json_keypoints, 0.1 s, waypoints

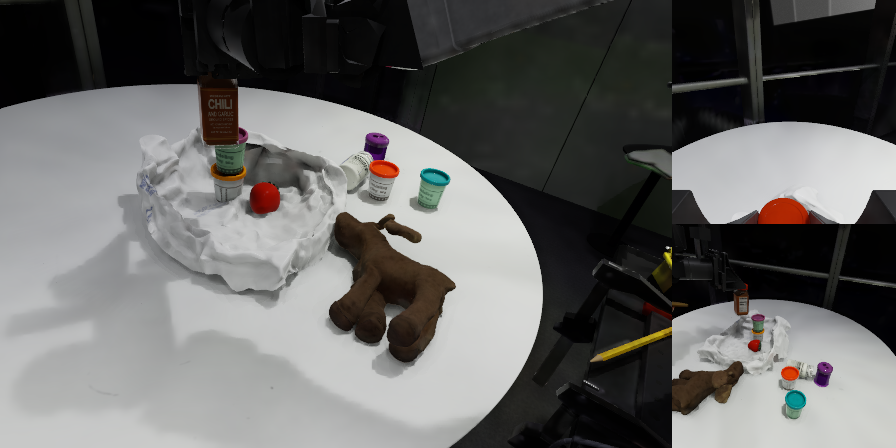R 597 170 231, 91 -41 -9, -41 -91 2, 41. Camera 201 482 360, 45 -69 -56, -78 -61 14
{"arm": {"points": [487.8, 219.2, 241.9, 609.1, 197.4, 230.0, 584.1, 142.2, 231.1]}}

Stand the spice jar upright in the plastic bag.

{"arm": {"points": [495.3, 224.0, 239.3, 608.4, 183.3, 233.8, 600.1, 165.1, 233.7]}}
